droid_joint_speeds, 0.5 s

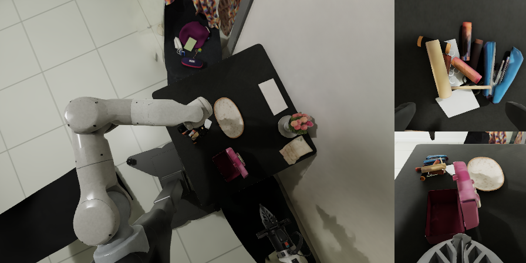R joints -52 -53 65 -80 14 16 84, 455 -98 206, 0 87 -50, 100 0 0, 0. L joints -4 -10 12 -104 14 -55 -74, 359 358 154, -1 -1 -100, -17 99 -1, 81. Camera 316 275 940, 4 6 -100, 91 -42 1

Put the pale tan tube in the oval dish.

[0.00, 0.00, 0.00, 0.00, 0.00, 0.00, 0.00, 1.00, 0.12, -0.12, 0.05, 0.02, 0.12, 0.33, 0.13, 0.57]
